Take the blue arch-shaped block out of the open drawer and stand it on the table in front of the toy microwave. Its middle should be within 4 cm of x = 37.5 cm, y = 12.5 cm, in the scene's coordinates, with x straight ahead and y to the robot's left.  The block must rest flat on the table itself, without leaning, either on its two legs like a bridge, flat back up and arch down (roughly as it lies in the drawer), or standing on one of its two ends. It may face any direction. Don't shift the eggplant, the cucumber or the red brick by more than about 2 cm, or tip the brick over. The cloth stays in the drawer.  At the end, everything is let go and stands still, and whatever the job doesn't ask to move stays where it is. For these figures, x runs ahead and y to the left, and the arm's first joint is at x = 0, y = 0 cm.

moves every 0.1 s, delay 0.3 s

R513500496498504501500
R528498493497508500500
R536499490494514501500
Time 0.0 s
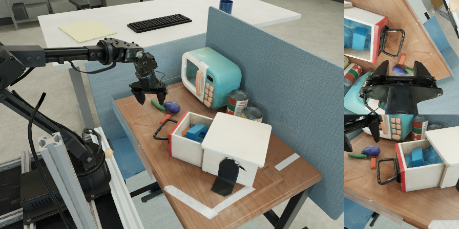C539 R483595388516597518403512522045

R538498488492515502500
R538499488492516502500
R536500489493516502500
R522500493496509501500
R520502493496507500500
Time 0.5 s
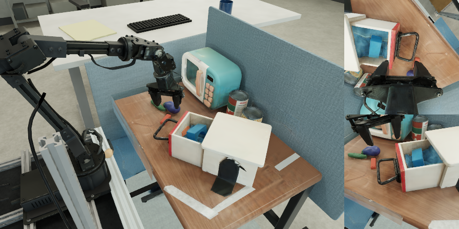C539 R496596385514599507408511537045

R521502493496508500500
R521503493496508500500
R517502494496506500500
R511499496498504500500
R508502497
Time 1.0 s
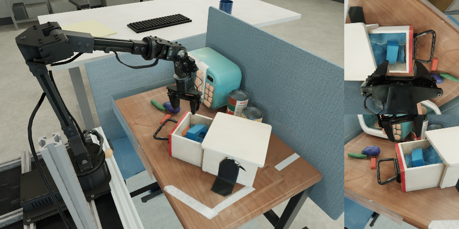C539 R506598381511599497415511551045

R507503497499502499500
R508503497499503499500
R508503497499503499500
R509503497499502498500
R509503497499502498500
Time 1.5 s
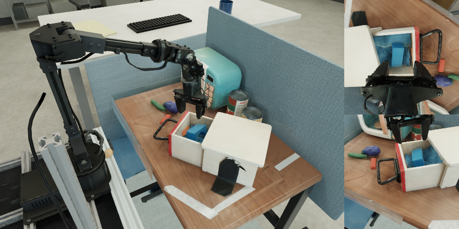C539 R509600380508599493417511555045

R509501498499501497500
R507499498
R506497499
R505496499
R505496499
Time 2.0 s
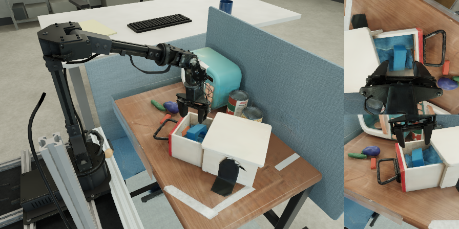C539 R511603379507599491419511557045

R505497500
R504497500
R502498500
hold
hold
hold
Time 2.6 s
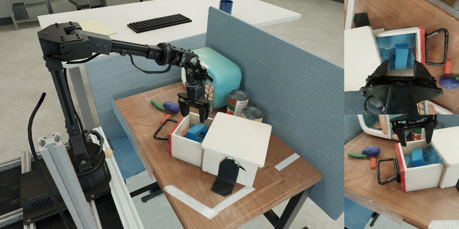C539 R512602379509599491419513558045

R500508499
R501517497
R501523497
R499526496
R499522497
R499517498
R499512498
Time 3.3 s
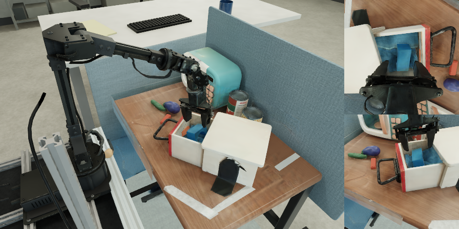C539 R514607378512599492420514558045

R499509498
R499506499500501501492
R498504499500500501492
R498502499500500501484
R498502500499500501484
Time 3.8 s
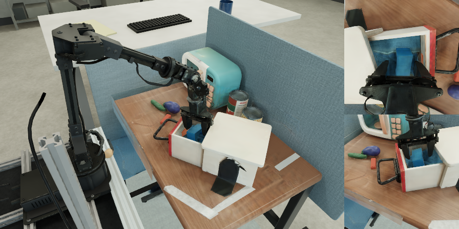C539 R514613378511599492420514558044

R498502500499500501484
R498503499500500502484
R498502500500500501484
R499501500500500501492
R499501500500500501492
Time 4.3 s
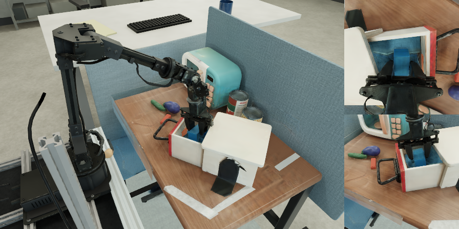C539 R514614378511599491420514558028

R499491500500500501492
R499481500
R500467500
R501457501
R502459506
